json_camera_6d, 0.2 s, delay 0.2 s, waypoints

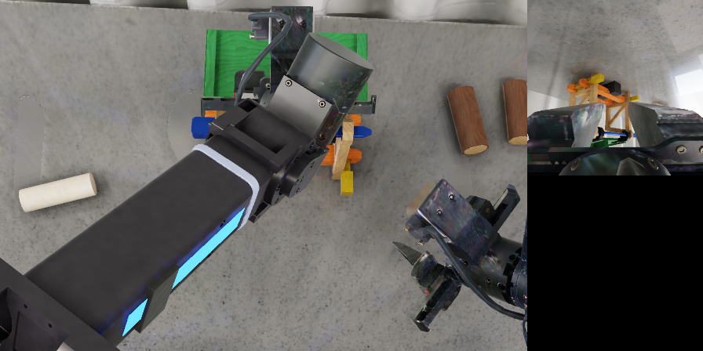R 160 67 733, -56 -19 80, -64 72 -27, 31. L 26 -97 741, 1 -39 92, -100 -3 -1, 34. Camera 834, 0 -35 -94
{"right": {"position": [0.160, 0.067, 0.733], "rotation": [0.525, 0.666, 0.530, -0.638, 0.720, -0.274], "gripper": 0.031}, "left": {"position": [0.026, -0.097, 0.741], "rotation": [-0.026, 0.920, 0.392, -1.000, -0.026, -0.005], "gripper": 0.034}}

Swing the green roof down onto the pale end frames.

{"right": {"position": [0.160, 0.066, 0.733], "rotation": [0.524, 0.663, 0.535, -0.631, 0.724, -0.278], "gripper": 0.032}, "left": {"position": [0.024, -0.098, 0.743], "rotation": [-0.032, 0.919, 0.392, -0.999, -0.036, 0.004], "gripper": 0.034}}
